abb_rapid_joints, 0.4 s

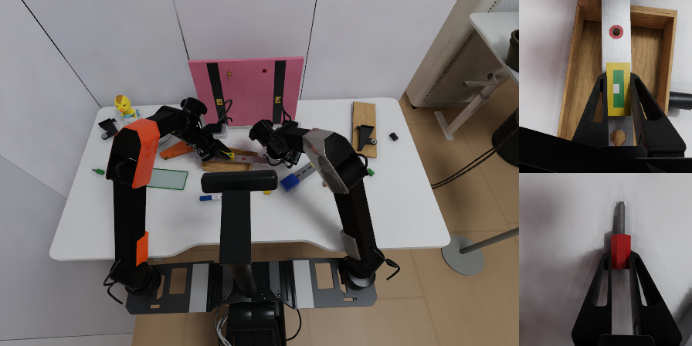R joints 40 122 -88 41 -33 64, 373 -147 18, 47 -28 -84, -49 -87 1, 14. L joints -23 125 -100 46 -43 69, 351 56 57, -9 -71 -70, -99 13 0, 18. Camera -147 -32 806, 49 -1 -87, -5 -100 -1
T_ROB_R: MoveAbsJ [39.8,122.0,-88.1,40.8,-33.1,63.6], vmax, fine, tool0;
T_ROB_R: g_MoveTo 14.2;
T_ROB_L: MoveAbsJ [-22.8,124.7,-99.6,45.9,-42.7,69.0], vmax, fine, tool0;
T_ROB_L: g_MoveTo 17.9;

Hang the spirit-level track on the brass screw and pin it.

T_ROB_R: MoveAbsJ [36.0,114.9,-89.0,32.3,-20.4,68.3], vmax, fine, tool0;
T_ROB_R: g_MoveTo 0.0;
T_ROB_L: MoveAbsJ [-22.8,124.8,-103.6,49.7,-42.6,69.2], vmax, fine, tool0;
T_ROB_L: g_MoveTo 4.7;
